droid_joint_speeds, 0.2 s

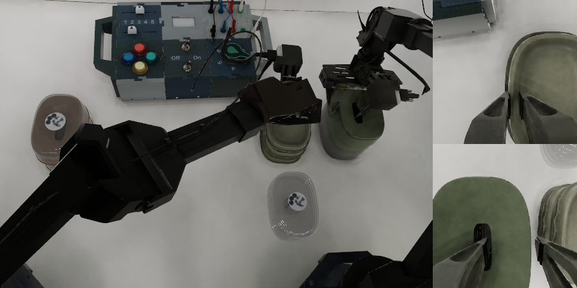R joints -8 28 7 2 75 171, 363 -340 97, -36 9 -93, 1 100 9, 47. L joints -58 52 -35 18 62 -61, 361 -190 80, 33 -2 -94, -9 -100 -1, 7. Camera 4 -2 767, 39 -9 -92, -4 -100 8

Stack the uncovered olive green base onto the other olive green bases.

[0.00, -0.06, -0.11, 0.00, 0.17, 0.01, 0.30, -0.01, 0.08, -0.05, -0.01, -0.01, -0.09, 1.00]
